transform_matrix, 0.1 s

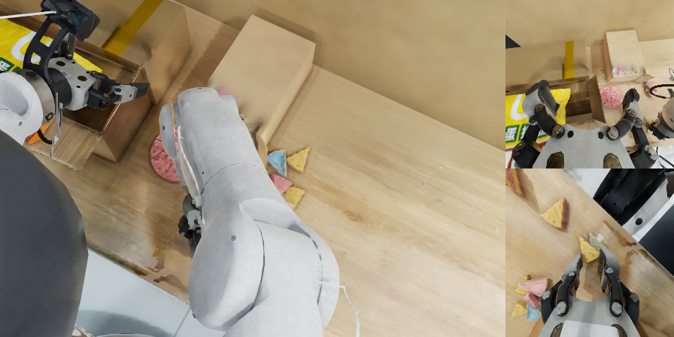R 325 13 36, -42 -27 -87, -64 77 7, 29. L 465 253 215, 82 -10 -56, -12 -99 0, 120. Camera 154 -152 965, 33 18 -93, 48 -88 0
right matrix: -0.646 -0.636 -0.421 0.325 -0.582 0.768 -0.268 0.013 0.494 0.071 -0.867 0.036; gripper: 0.029
left matrix: 0.553 -0.118 0.824 0.465 -0.064 -0.993 -0.099 0.253 0.830 0.002 -0.557 0.215; gripper: 0.120

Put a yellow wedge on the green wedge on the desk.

right matrix: -0.651 -0.630 -0.424 0.318 -0.577 0.773 -0.264 0.016 0.494 0.072 -0.867 0.036; gripper: 0.018
